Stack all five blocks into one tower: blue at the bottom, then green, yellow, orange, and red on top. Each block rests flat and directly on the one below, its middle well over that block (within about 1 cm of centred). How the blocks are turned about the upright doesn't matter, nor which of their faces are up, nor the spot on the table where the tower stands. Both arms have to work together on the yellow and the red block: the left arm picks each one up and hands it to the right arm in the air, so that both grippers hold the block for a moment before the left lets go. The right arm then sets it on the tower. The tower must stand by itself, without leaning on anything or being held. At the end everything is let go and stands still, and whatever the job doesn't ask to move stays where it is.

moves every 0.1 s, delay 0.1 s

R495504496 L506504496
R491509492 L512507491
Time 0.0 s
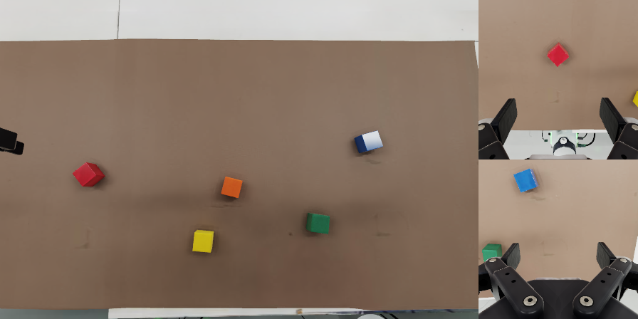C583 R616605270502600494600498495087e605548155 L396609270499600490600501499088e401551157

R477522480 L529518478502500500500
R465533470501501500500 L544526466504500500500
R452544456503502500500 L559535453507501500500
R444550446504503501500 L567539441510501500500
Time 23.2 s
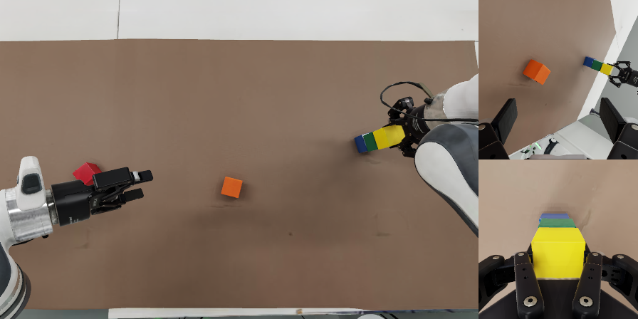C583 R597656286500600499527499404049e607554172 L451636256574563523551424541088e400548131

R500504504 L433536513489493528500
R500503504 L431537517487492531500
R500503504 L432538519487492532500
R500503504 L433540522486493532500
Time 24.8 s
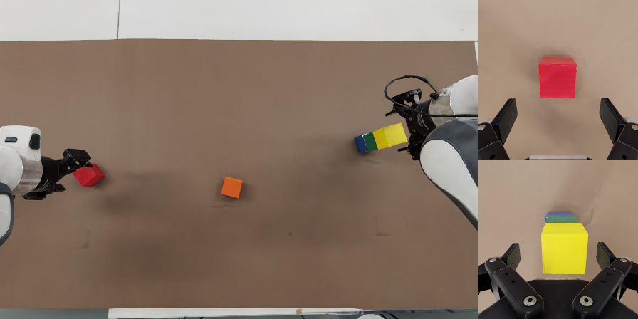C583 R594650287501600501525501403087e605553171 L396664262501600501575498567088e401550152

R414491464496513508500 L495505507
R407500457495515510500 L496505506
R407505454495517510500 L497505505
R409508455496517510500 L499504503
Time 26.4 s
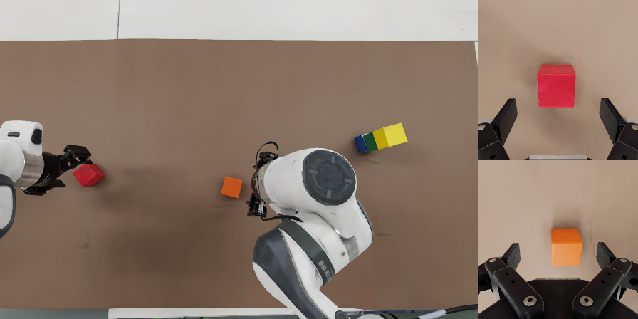C583 R509661255478598499478494403087e591553167 L395666264500600500575500566088e401550155

R492496500498501503500 L500498498
R492496500498501503500 L500499498
R492496499498501503500 L500499498
R492496499498501503500
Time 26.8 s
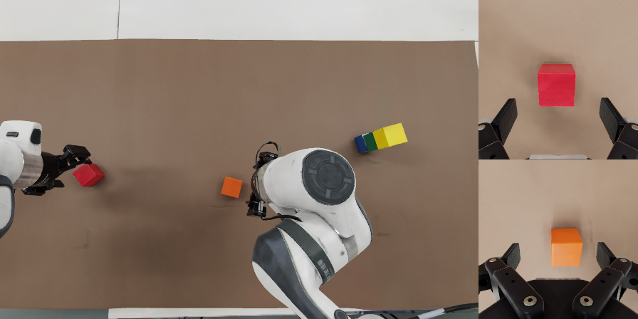C583 R509661255478598499478494403087e591553168 L395665264500600500575500566088e401550155

R493497499498501502500 L500501498
R496498500 L500502498
L500502498
hold
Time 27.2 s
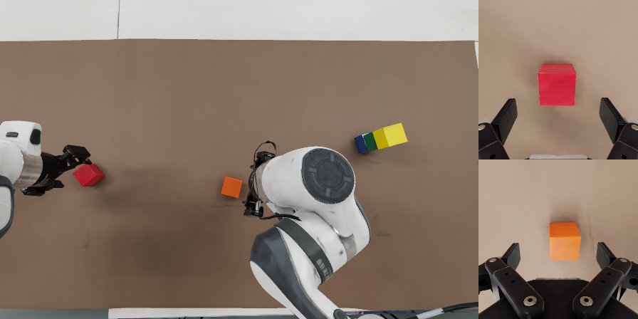C583 R507660255476597498477493403087e591553168 L395666263500600500575500566088e401550154

R502500499
R502499498
R502499498
R502499499
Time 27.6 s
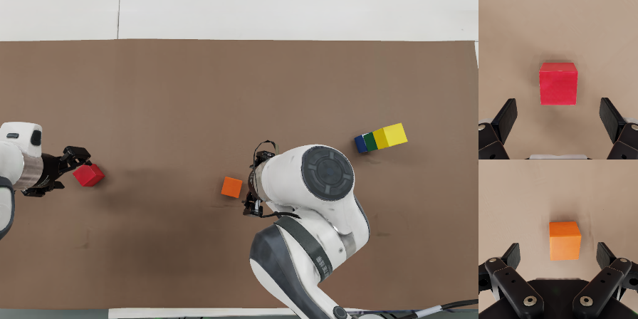C583 R507660255476597498477492403087e591553168 L395666263500600500575500566088e401550154

R502499499
hold
hold
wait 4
R494501499501500498500 L500506501
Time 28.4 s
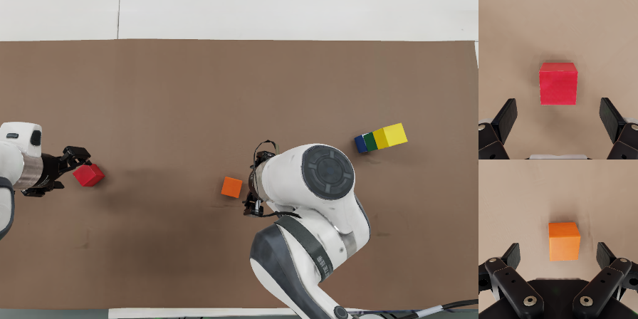C583 R507660255476597497477492403087e591553168 L395666263500600500575500566088e401550154

R488504499501500496500 L500511501
R477513498501500489500 L500523501
R468523499502499482500 L500534502
R467537502503499480500 L500538503
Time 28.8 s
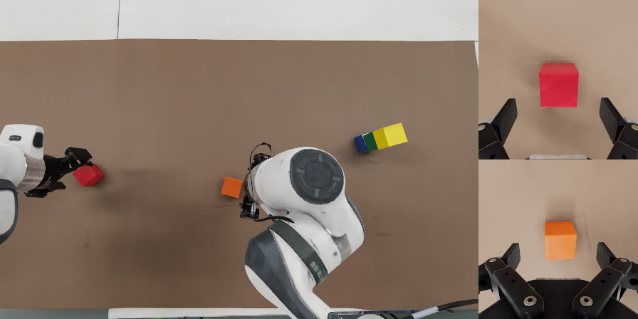C583 R502662252486599498476494403087e588556172 L395670262500600501575499566088e401550155

R471548505503499481500 L500539504
R483552510502499487500 L500532506
R492550513502499492500 L500525507
R498538513502499495500 L499516507
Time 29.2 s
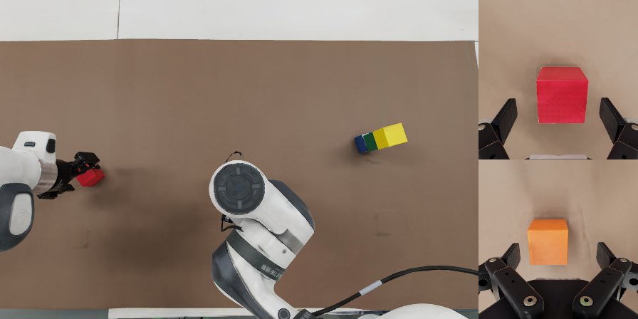C583 R497675251498600496476496403087e582561179 L395678262500600501575499566088e400551158

R499527513503499497500e484511507 L499511507
R497515511504499498500e486506501 L499508507
R495509508505499499500 L499507506
R493505505504498500500 L499507506
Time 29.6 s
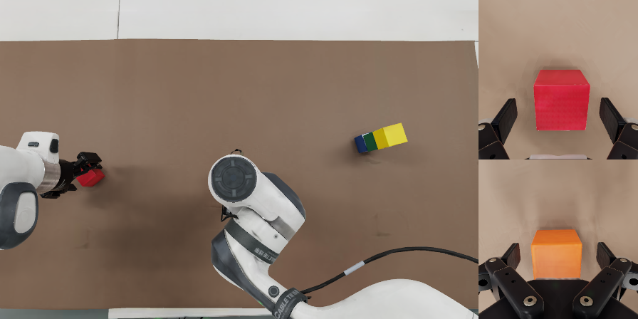C583 R498679253500600497475497403087e580564182 L395678262500600501575499566088e400552159

R494504504503498500500 L499507506
R496504505503499500500 L499507506499500500461
R496504505503499500500 L499506506499500500461
R496504504502499500461 L499503506499500501461
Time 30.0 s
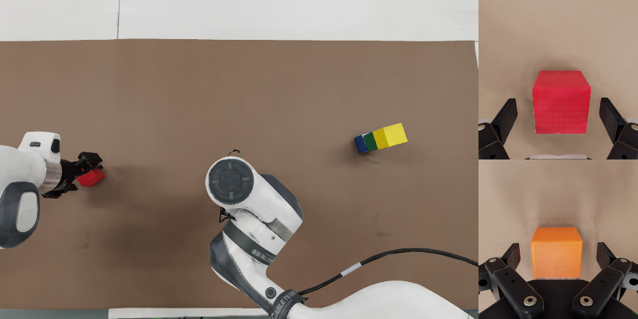C583 R497679254500600498475498403087e579564181 L395680262501600500575499566073e400552161

R497503502502499500461 L499501505499500501475
R498503501501499500461 L500499503500499500490
R500503501501499500476
R501502501500499499491 L500491498499499500460
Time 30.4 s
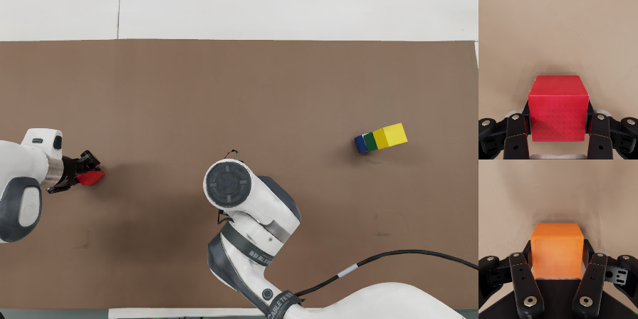C583 R496680254499600500476499403050e578564181 L395681264500600500576500565049e400553162

R502502501 L501484498499499500460
R502494501500499499460e496497493 L510465496501499497460
R502485501500499499460e496495490 L519448494502500494490
R504461501500498499460 L538437489506502485490
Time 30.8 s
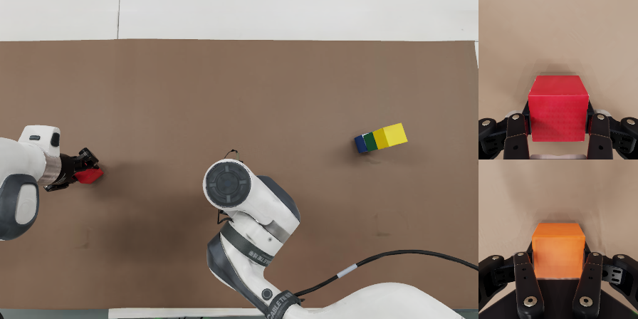C583 R496680255500600501476501403050e578564180 L395676266501600501575499566049e400552160

R505437498 L556431484510505476490
R515412498498495501490 L568436480513507469490
R524398498497492501490 L572443476515508466490
R541399501497490501490 L572453473516508464490
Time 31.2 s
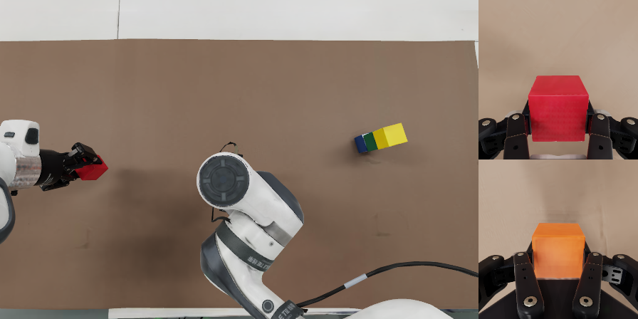C583 R498662258501600502481503402050e580560176 L412658267528595511574471561049e401549150

R554406505497489501490 L572458473516508463490
R568424509497488502490 L573461474516508463490
R577439512496488502490 L574461475517508463490
R585456513496487502490 L575461477517508463490
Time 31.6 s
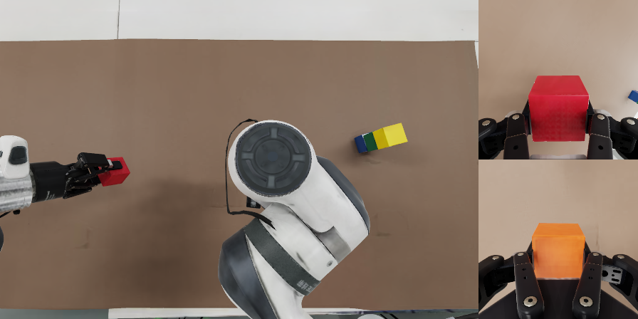C583 R519636265502600503494503400050e588554168 L436647263566572522558433547049e401548142

R588468514496487502490 L575461477517507463490
R590480513497487502490 L574461478518507463490
R591488511497488502490 L573461478518507462490
R590494509497488502490 L572462480518506462490
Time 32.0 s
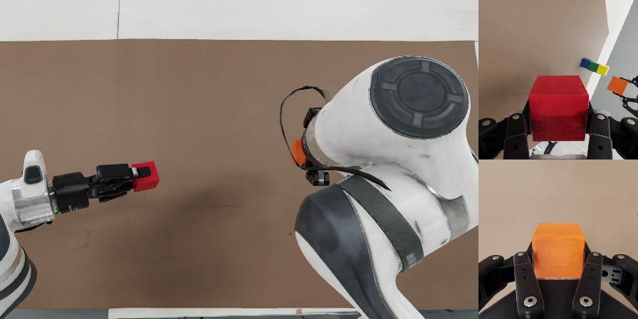C583 R544630275502600502505502400050e594552165 L456639259587543525535412532049e401548142

R590497508497488503490 L571464483517506462490
R587499508497487503490 L571468486517506462490
R584501508497488504490 L570471489517506462490
R575504508498489504490 L570474492517505462490
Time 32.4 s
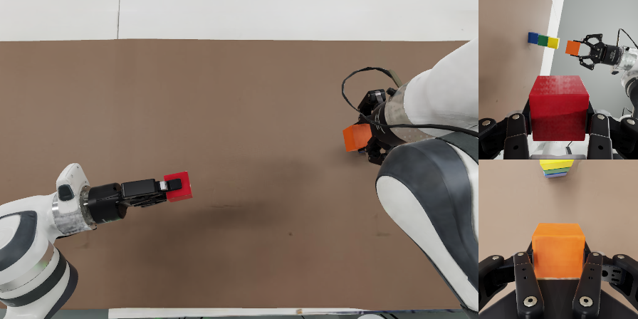C583 R573631282504600501518500402050e599551165 L478628253598503520500401515049e403549149

R566508508499491504490 L570475495517504462490
R552514508499493504490 L572475497516504464490
R541520508499495504490 L574474499515504466490
R523525505499497505490 L568476501512502474490
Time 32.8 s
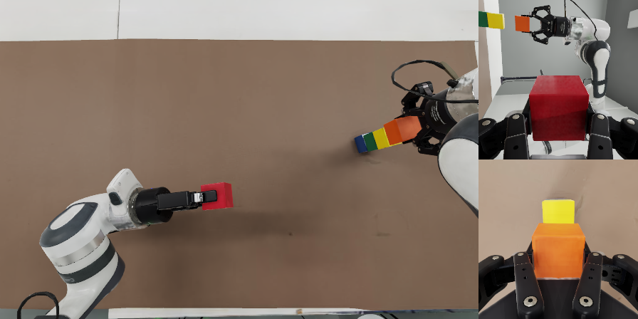C583 R594634286504600500525499403050e602551167 L499621249593465511465406502049e409554165

R510528502500499505490 L561477502509500481490
R500523498500499505490 L545480503506499489490
R496517495500499504490 L530479502504498493490
R495507493500499504490 L515482503503497495490
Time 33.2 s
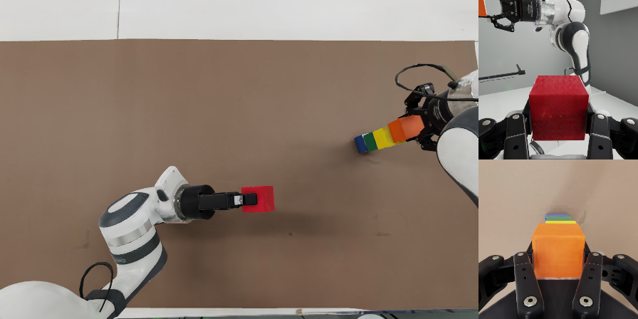C583 R598642288504600499526499404050e603553170 L515619248588453506453412499049e416560175

R495501493500500504490 L505485503502496496490
R495498494500500504490 L502489503501496497490
R495498493500500504490 L501491502501496498490
R495498493500500504490 L501491502501496498490
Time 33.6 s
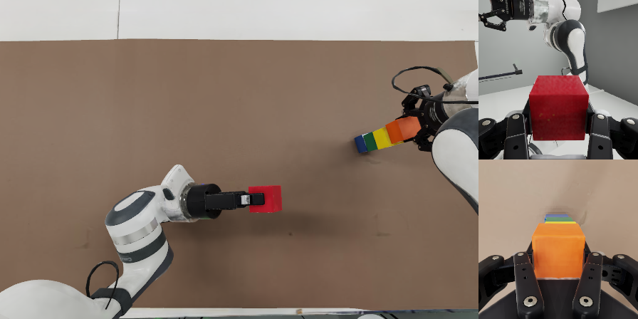C583 R598643288504600499526499404050e603553170 L516617249587452506452412498049e417560176

R495498493500500504490 L501491502501496498490
R496498494500500504490 L502492500501497498490
R497498494500499503490 L501493498
R498497494 L500495497
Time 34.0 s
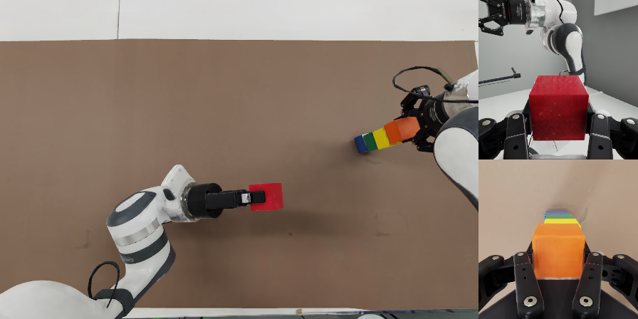C583 R597643287501600499526499404050e603553170 L517616250586450508450413496049e417560176

R499497495 L499496498
R499497497 L498497498
R500498499 L498497498
L498498498
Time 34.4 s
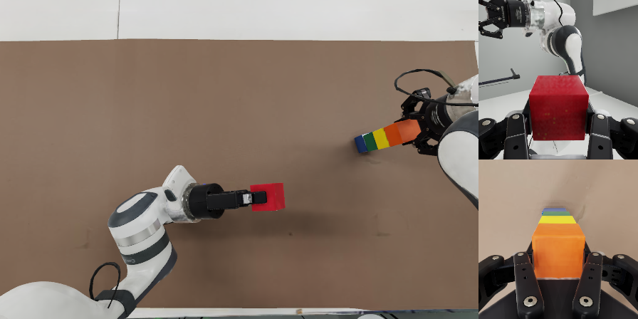C583 R597642286500600499527499404050e603552169 L517615250586450508450414496049e417560175

L498499498
R500501502 L498500498
R500501502 L498501499
R500501502
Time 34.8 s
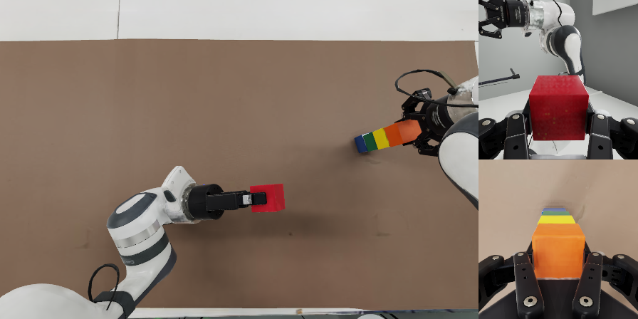C583 R597642286500600499527500404050e603552168 L517615249586450508450414496049e417560175

R500501502
R500501502
R500501502
R500501502
R500501502
R500501502
R500501502
R500501502
R500504502
R500507502
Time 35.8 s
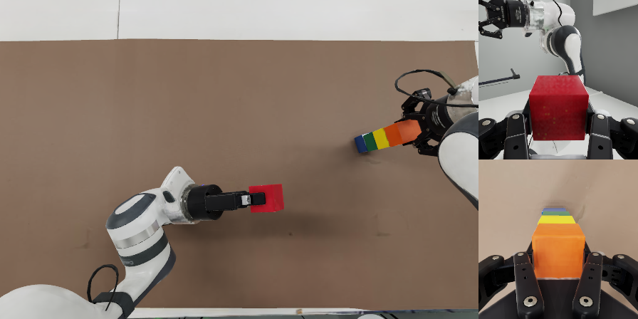C583 R597643286500600499527500404050e603552169 L516615249586450508450413496049e417560175

R500508502
R500509501
R500508500
R500507500
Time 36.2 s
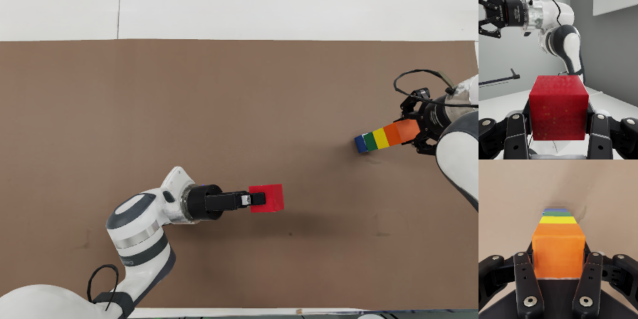C583 R597643286500600500527500404050e603552169 L516615249586450508450413496049e417560175

R500507500
R500507500
R500507500
R500507500
R500508500500500500538
R500508500500500500538
R500508500500500500538
R500507499500500500532
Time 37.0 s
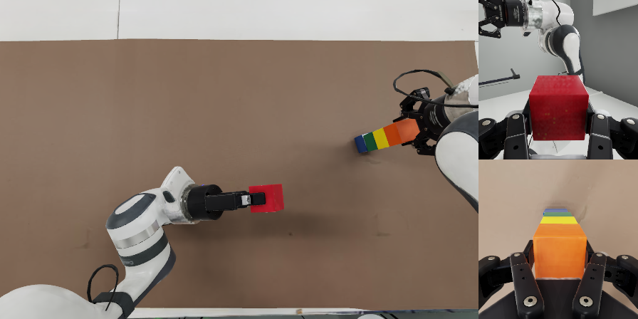C583 R597646287500600500527500404074e603552170 L516615249586450508450413496049e417560175

R500492499500500500519
R500479498500500500506
R497460497
R494446494500501501500
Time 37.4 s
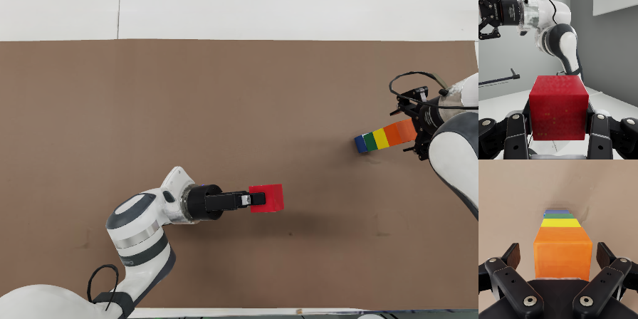C583 R597645288500600500527500404087e603552169 L516615249586450508450413496049e417560175

R476437481498502509500
R458434470496503517500
R442440460494504525500
R435446454494504529500
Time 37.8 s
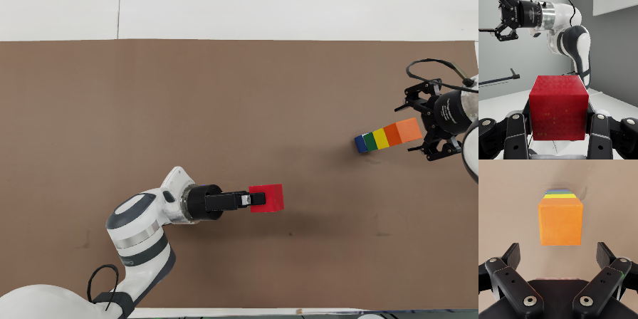C583 R583628282480598498523502403087e603550164 L516615249586450508450413496049e417560175

R432454451493504531500
R431460448493504532500
R430466444493504533500
R429469442493504533500
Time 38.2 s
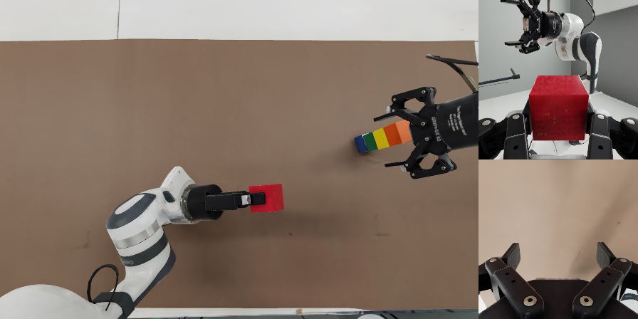C583 R561617271447584494516503401087e603548156 L516615249586450508450413496049e417560175

R428473441493504533500
R425476441493504533500
R424483444494503530500
R423490449495503527500
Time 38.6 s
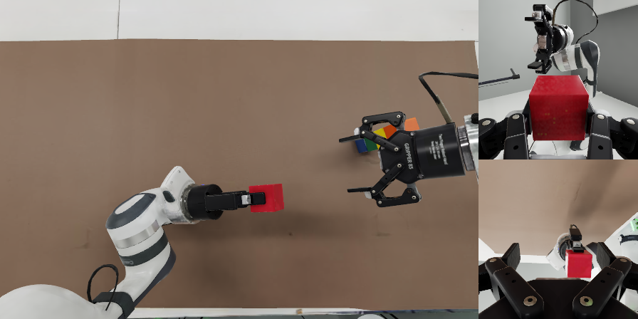C583 R541611260423563492511501401087e603547149 L516615249586450508450413496049e417560175

R430503459497502517500
R436512468499501509500
R448514476500500504500
R456512482
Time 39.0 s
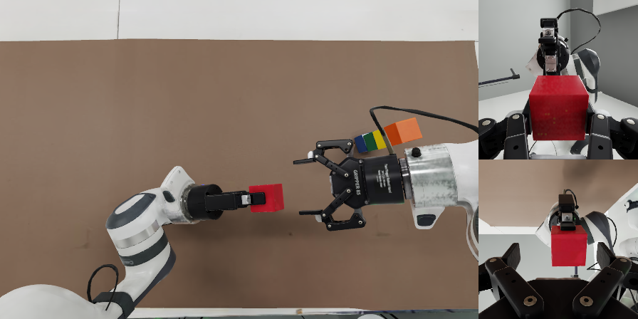C583 R521615252414551492508499400087e602546145 L516615249586450508450413496049e417560175

R469507487
R478503491
R486499494
R491496495
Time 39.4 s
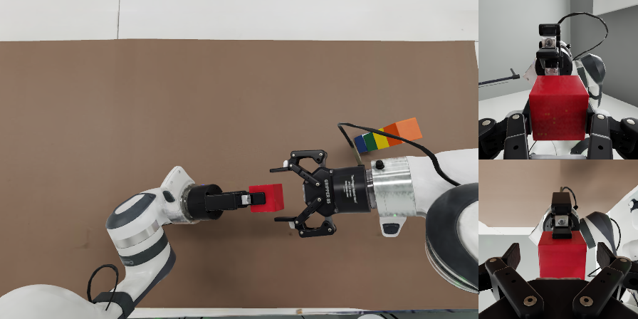C583 R514619250414551493508499400087e600546145 L516615249586450508450413496049e417560175

R493495495
R493494495
R493494495
R493494495
R494495495
R496495496
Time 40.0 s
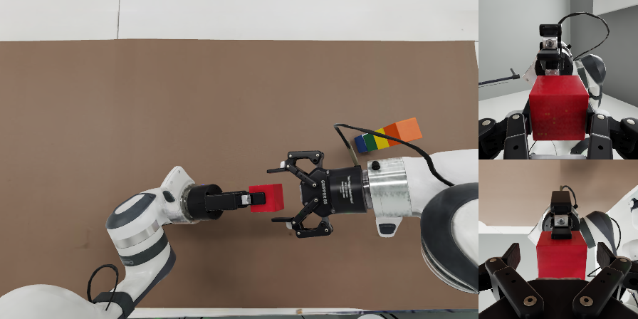C583 R513619249414550492509500400087e600546145 L516615249586450508450413496049e417560175

R498496498
R500496499
R501496500
R501496500
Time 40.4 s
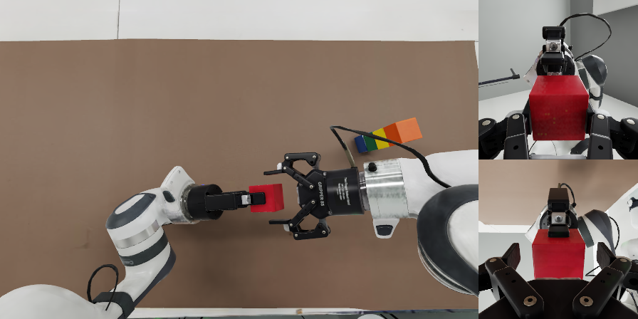C583 R512618249414550492509500400087e600546145 L516615249586450508450413496049e417560175

R501496499
R500497499
R500498498
R500499498
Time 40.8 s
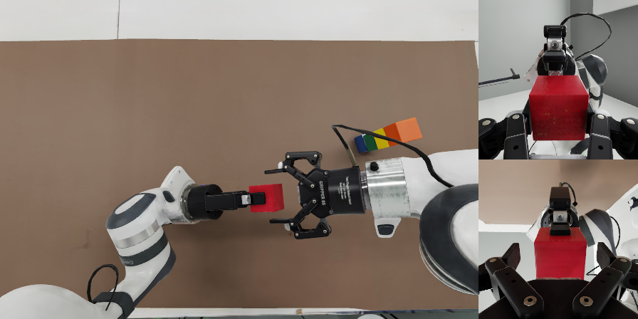C583 R512618249414550492509500400087e600546145 L516615249586450508450413496049e417560175

R501499498
hold
hold
hold
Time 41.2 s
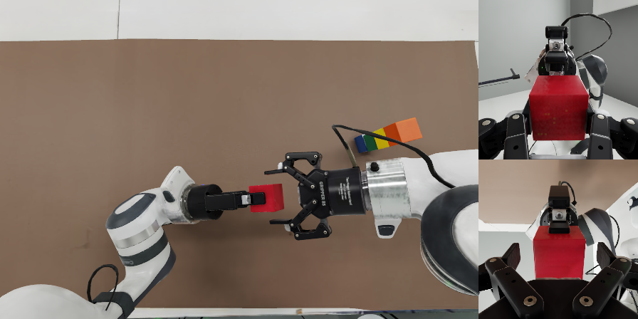C583 R512617249414550492509500400087e600546145 L516615249586450508450413496049e417560175

hold
hold
R500501500500500500460
R500501500500500500460
R500501500500500500460
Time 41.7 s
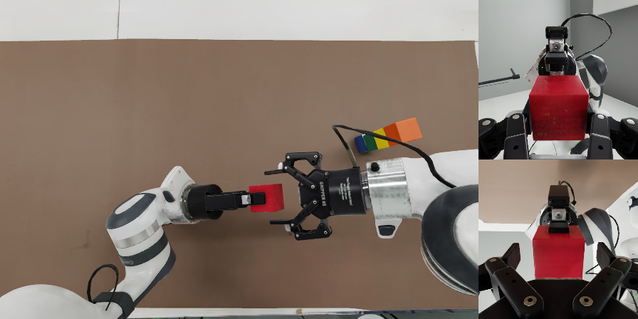C583 R512617249414550492510500400072e600546145 L516615249586450508450413496049e417560175

R500501500500500500460
R500501500500500500460
R500501500500500500460
R500501500500500500460
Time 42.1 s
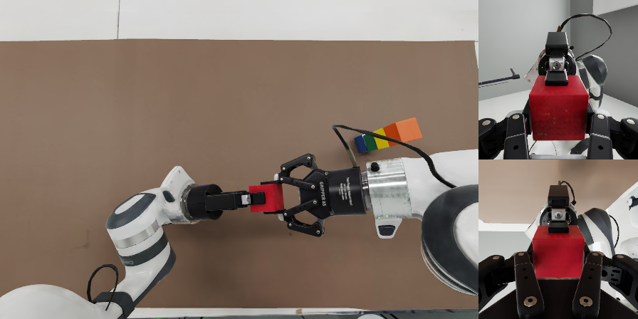C583 R512617249414550492510500400049e600546145 L516615249586450508450413496049e417560175

R500501500500500500460
hold
hold
L500500499500500500539
L501500499500500500539
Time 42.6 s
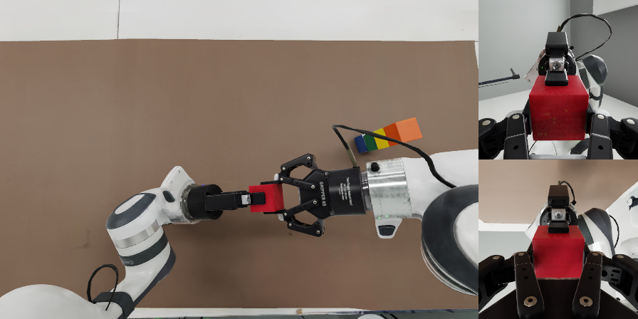C583 R512617249414550492510500400049e600546145 L516615249586450508450413496049e417560175

L501500499500500500539
L501500500500500500532
R506497501 L496503499500500500521
R513493501 L491506499500500500509
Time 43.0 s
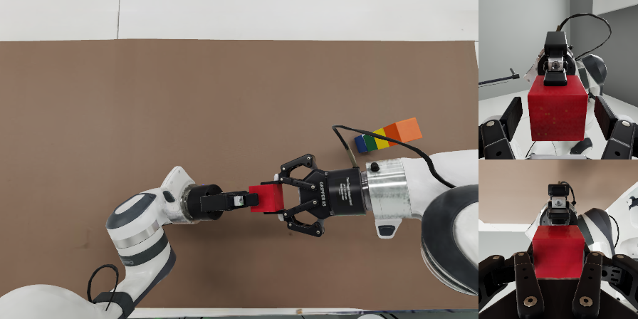C583 R512618248414550492510500400049e601546144 L516615249586450508450414496088e417560175

R533488507501500496490 L476514498
R552483512501499492490 L463522496
R570484521503497482490 L447524495
R580486528504496475490 L437523494
